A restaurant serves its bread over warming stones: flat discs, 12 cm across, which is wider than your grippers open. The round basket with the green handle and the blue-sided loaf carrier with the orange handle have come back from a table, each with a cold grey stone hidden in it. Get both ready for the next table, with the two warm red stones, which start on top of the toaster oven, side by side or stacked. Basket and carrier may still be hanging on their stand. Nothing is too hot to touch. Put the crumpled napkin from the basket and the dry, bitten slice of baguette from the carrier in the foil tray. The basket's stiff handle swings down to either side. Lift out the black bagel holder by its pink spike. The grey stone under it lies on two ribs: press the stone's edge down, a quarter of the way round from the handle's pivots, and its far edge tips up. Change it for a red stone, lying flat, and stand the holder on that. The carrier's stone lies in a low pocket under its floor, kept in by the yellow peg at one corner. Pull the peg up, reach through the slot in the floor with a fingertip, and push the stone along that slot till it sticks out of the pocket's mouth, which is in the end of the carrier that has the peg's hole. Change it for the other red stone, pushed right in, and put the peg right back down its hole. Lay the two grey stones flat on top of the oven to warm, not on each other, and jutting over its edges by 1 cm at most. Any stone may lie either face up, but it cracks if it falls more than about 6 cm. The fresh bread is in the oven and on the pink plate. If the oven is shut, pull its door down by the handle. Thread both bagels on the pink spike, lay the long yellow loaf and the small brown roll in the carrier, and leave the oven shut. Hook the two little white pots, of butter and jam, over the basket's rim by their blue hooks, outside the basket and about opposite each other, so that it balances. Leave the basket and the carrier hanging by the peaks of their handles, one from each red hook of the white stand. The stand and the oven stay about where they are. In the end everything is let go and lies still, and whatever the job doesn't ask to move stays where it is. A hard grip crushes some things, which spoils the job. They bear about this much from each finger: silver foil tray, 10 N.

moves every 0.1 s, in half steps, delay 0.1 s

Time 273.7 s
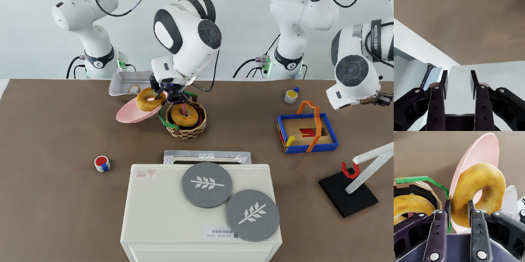C554 R480690421459590518416456531026e425592486 L644682415559570539427526563034e607586498

R604494500500480514490
R566514481498490512490
R541528469496496510490
R523524462496500508490
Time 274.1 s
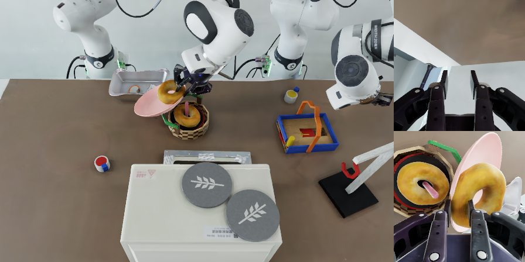C554 R491690426455588515415452522026e432595485 L644682415559570539427526563034e607586498

R515516462496502508490
R513510464494502506490
R513508466494502506490
R511508466494502506490
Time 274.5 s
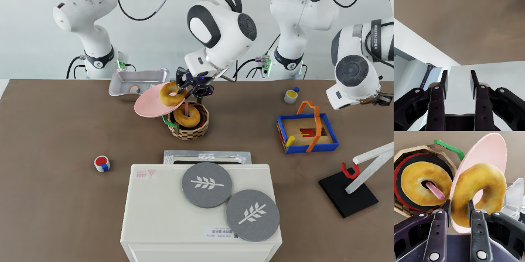C554 R492691426455588516415452522026e433596484 L644682415559570539427526563034e607586498

R511508466494502506490
R511506468496502506490
R510504474496502506490
R508498480
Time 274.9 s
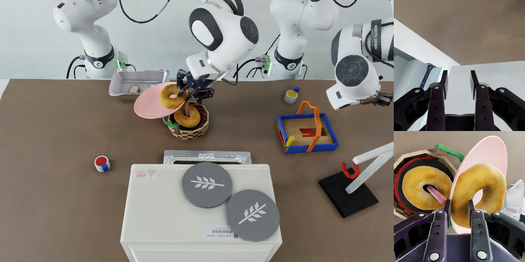C554 R492693424453587515416450523026e435598483 L644682415559570539427526563034e607586498

R508494486
R506490492
R504490498
R502492504
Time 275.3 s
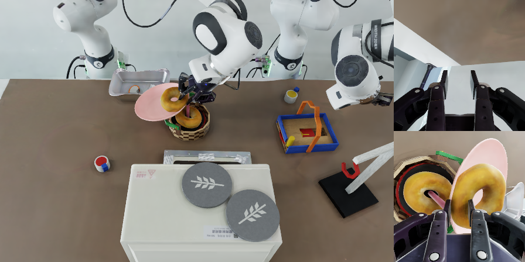C554 R494693421452586514417450524026e437600481 L644682415559570539427526563034e607586498

R498494506
R498496508
R496498508
R496498506
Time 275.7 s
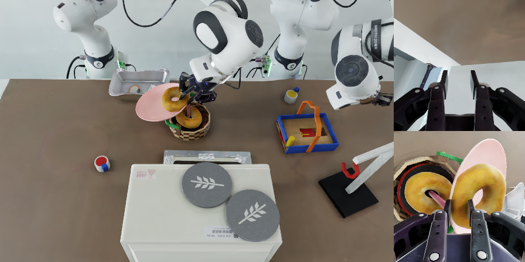C554 R494692421452587514417450524026e437599481 L644682415559570539427526563034e607586498

R496498506
R494498506
R494498506
R494498506
R494498506
R494498506
R494500506
R496500506
R496502504
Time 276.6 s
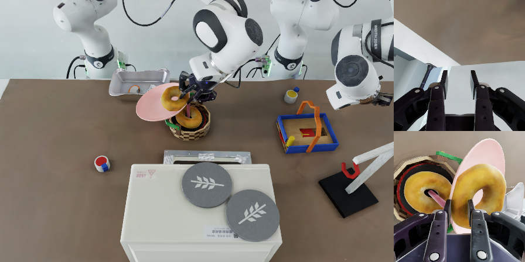C554 R494692421452587513417450524025e437599481 L644682415559570539427526563034e607586498

R498504504
R498504502
R500504502
R500504502
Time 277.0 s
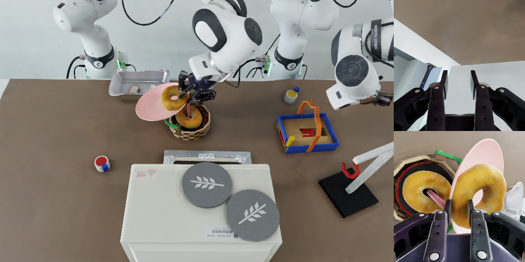C554 R493692422452586514417450524025e436599482 L644682415559570539427526563034e607586498

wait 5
R502488500
R502476498
R500462496502500502490
R496450492504502504490
R492450480508504512490
R487452468512506518490
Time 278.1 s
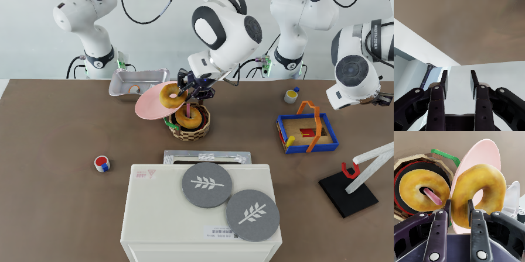C554 R492688422450585515418448524025e436599481 L644682415559570539427526563034e607586498

R487460458516506524490
R489472448518506526490
R491482442518506528490
R491484438517506530490
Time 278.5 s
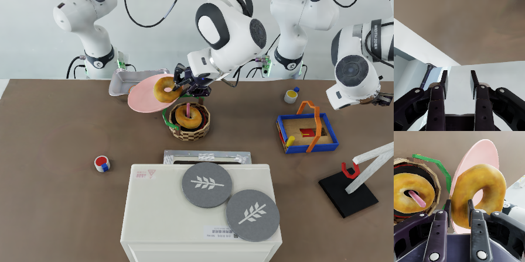C554 R488682420442578523426438525025e440604477 L644682415559570539427526563034e607586498

R491484440516504528490
R493484442514502524490
R499486454510500516490
R503488464506498510490
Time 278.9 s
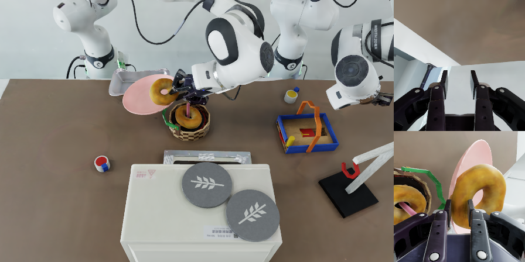C554 R486681415434569530434428523024e447612471 L644682415560570539427526563034e607586498

R502488474504498506490
R500486480504496504490
R498486482504496504490
R496488482504496504490
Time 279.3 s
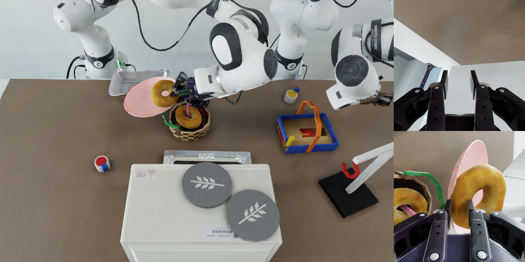C554 R486681414433568531435427522024e449616468 L644682415560570539427526563034e607586498

R500494482
R504496482
R508494486
R506492492
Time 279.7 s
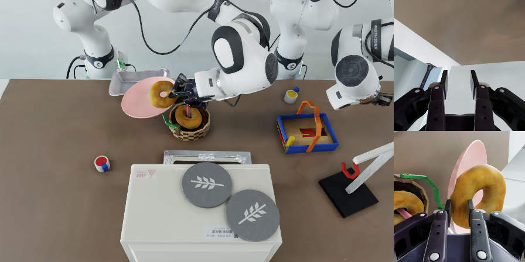C554 R485681412432566531437425520024e451619467 L644682415560570539427526563034e607586498

R506492498
R502494502
R500496504
R498498504
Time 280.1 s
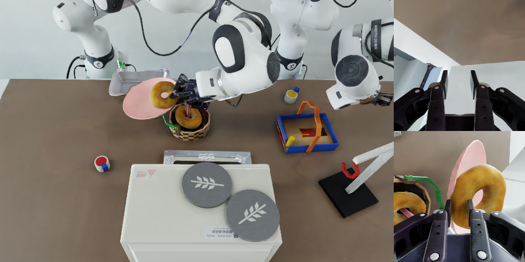C554 R486680411432567531436426521024e451620467 L644682415560570539427526563034e607586498

R498500504
R498500504
R498500504
R496500502
R496500502
R496500502
R496500502
R496500504
R496500504
R498498504
hold
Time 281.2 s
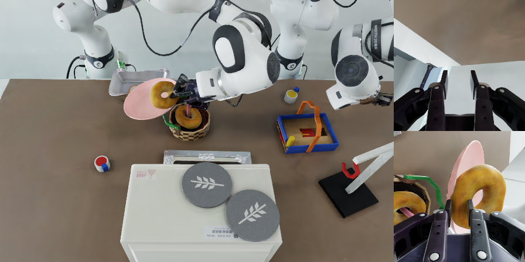C554 R486680411432567531436426520024e451620467 L644682415560570539427526563034e607586498

hold
hold
hold
hold
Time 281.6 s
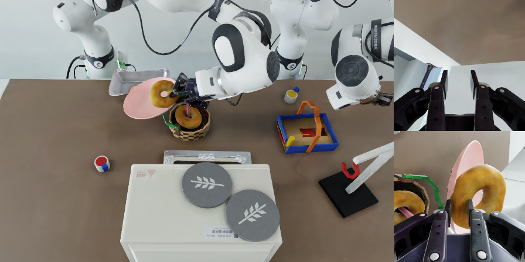C554 R486680412432567531436426520024e451619467 L644682415560570539427526563034e607586498

R502504498
R502504498
R502504498
R502504498
R502502498
hold
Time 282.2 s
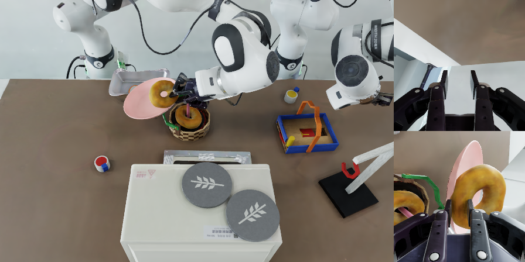C554 R486680412432567531436426520024e451619467 L644682415560570539427526563034e607586498

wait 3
R484514494500504500490
R468526487
R446540483500508500490
R430546481500510500490
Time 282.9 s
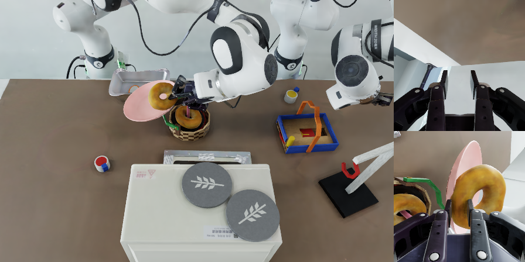C554 R484683410433567531436426522024e449618466 L644682415560570539427526563034e607586498

R420544483500512500490
R416538485502512500490
R412532489502510500490
R412526491502510498490
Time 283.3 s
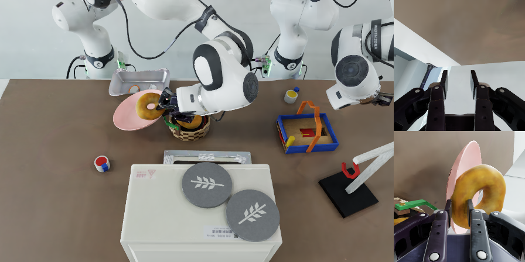C554 R474690406434567535438426525023e445615465 L644682415560570539427526563034e607586498

R406520492500510498490
R400514492500510498490
R396506492502510498490
R394502492502510498490
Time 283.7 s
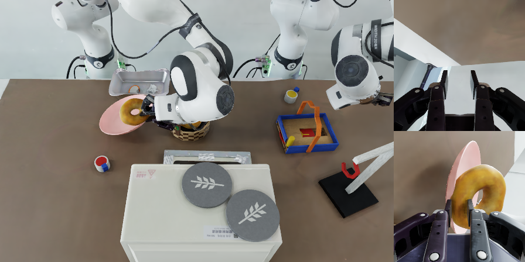C554 R460694404436567538440426529023e438610465 L644682415560570539427526563034e607586498

R394500490502508498490
R394502488502508496490
R396502482502508496490
R398502478502510496490
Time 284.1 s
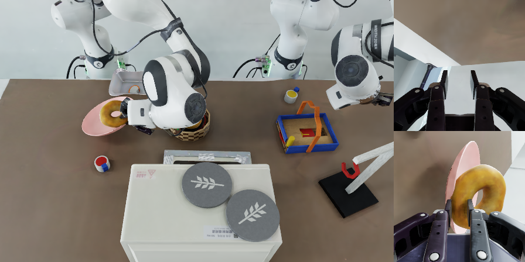C554 R443695401439567543442426533023e431606466 L644682415560570539427526563034e607586498

R402500472502512496490
R407500468502512498490
R411500460502514498490
R415502457500516498490
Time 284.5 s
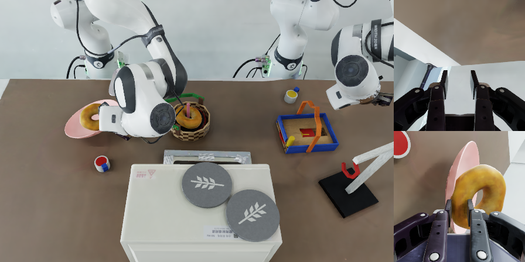C554 R430696398442567547444426537023e427604465 L644682415560570539427526563034e607586498

R419502449500516498490
R423506443502518498490
R425506435502518498490
R429510427504520498490
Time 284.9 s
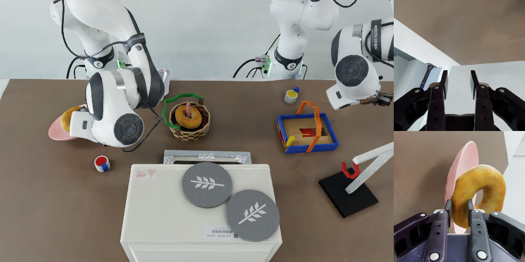C554 R415696393448567552449426544023e422606461 L644682415560570539427526563034e607586498

R431512425504520496490
R433512425504522496490
R437510429506524496490
R441510431506524496490
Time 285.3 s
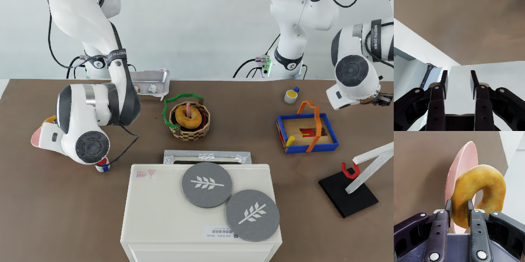C554 R401697384452568556454426549023e419611454 L644682415560570539427526563034e607586498

R451512435506522494490
R461516439506520494490
R471520445504518494490
R479522450504518494490
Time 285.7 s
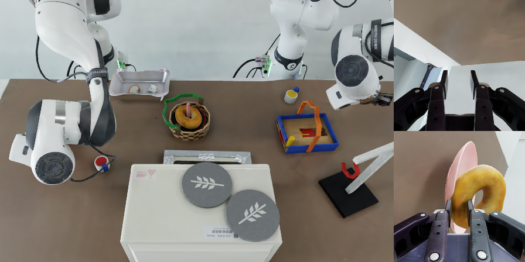C554 R392699378458567561458426553023e416618447 L644682415560570539427526563034e607586498

R483524452504516494490
R483524454504516494490
R489532460502512494490
R495536466500510492490
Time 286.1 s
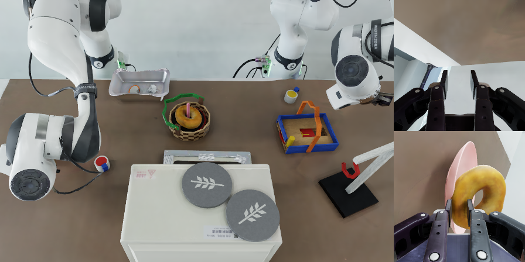C554 R387702373464567564463426557023e412626441 L644682415560570539427526563034e607586498

R504540474498506492490
R510542482496504492484
R514546486494502492493
R514550486492502490500
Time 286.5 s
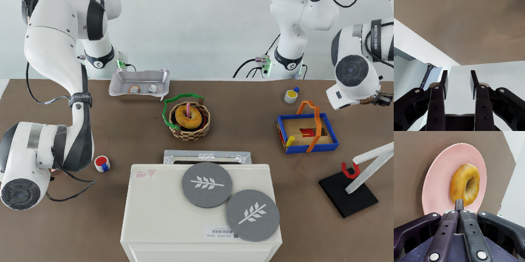C554 R385706371466569564463428558000e411630439 L644682415560570539427526563034e607586498

R500500500500500500500
R500500500500500500500
R502494498
R504496498
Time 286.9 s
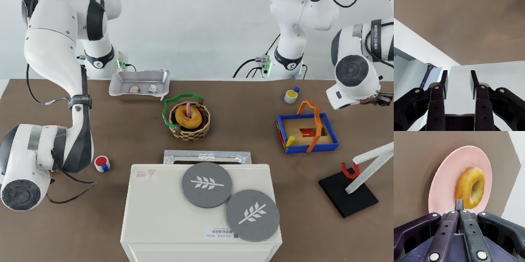C554 R385708370466570563462428559000e411630439 L644682415560570539427526563034e607586498

R506498498
R506498498
R508500512496486496540
R510502526492472492540
R509504548486452486540
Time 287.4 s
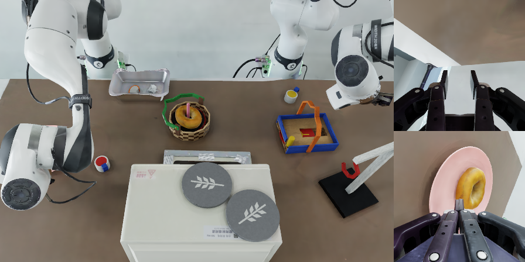C554 R385709369464571560459430559013e412625442 L644682415560570539427526563034e607586498

R511498560488452486540
R513496584484440482529
R511496578488450484517
R513500584484442480500
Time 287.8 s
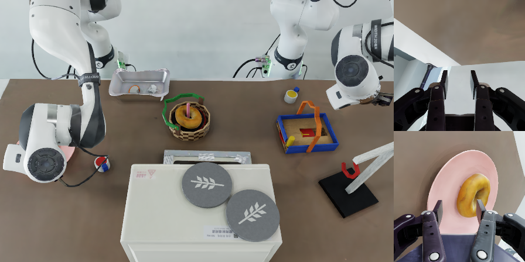C554 R386710374456577546444436553051e413612452 L644682415560570539427526563034e607586498

R513504588482436478500
R511504578484442480500
R509502572486452484500
R505496548492468490500
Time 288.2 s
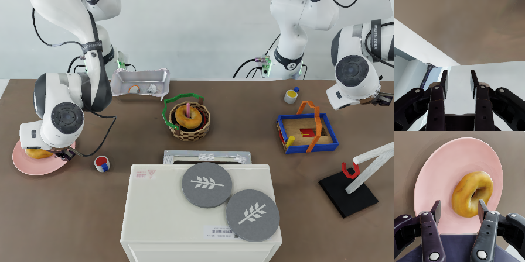C554 R388712385452585524424447537054e410596470 L644682415560570539427526563034e607586498

R502494524496482494500
R500494506498490496500
R500496492498494498500
R498496488
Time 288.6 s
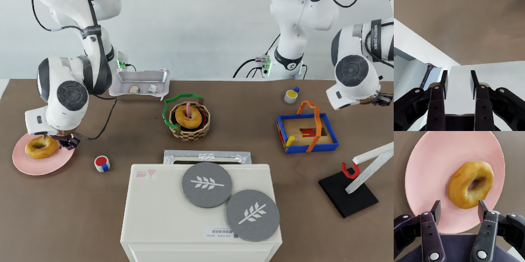C554 R388711390453586520420449533054e407592478 L644682415560570539427526563034e607586498

R498496488
R498496492
R498496494
R498496494
